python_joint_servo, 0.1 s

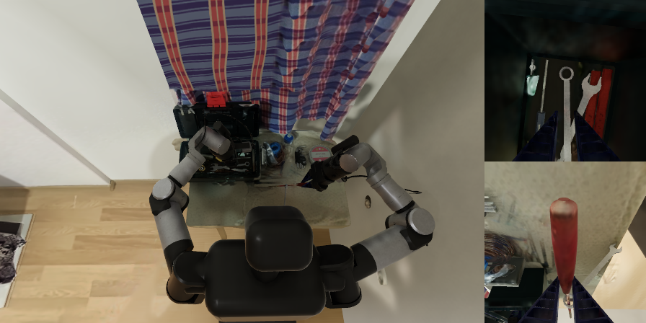R joints -54 -81 33 -105 -111 81 36, 351 -209 145, 0 40 -92, -100 0 0, 17. L joints -78 41 -52 -66 84 78 133, 505 75 63, 11 -35 -93, -99 -15 -6, 22. Camera -28 55 1185, 43 -1 -90, -3 -100 -1
right.servo_j([-0.934, -1.420, 0.571, -1.825, -1.942, 1.411, 0.631])
right.gripper.move(0.017)
left.servo_j([-1.365, 0.718, -0.910, -1.147, 1.463, 1.357, 2.316])
left.gripper.move(0.022)

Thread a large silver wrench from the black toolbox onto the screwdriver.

right.gripper.move(0.000)
left.servo_j([-1.369, 0.721, -0.921, -1.156, 1.445, 1.358, 2.307])
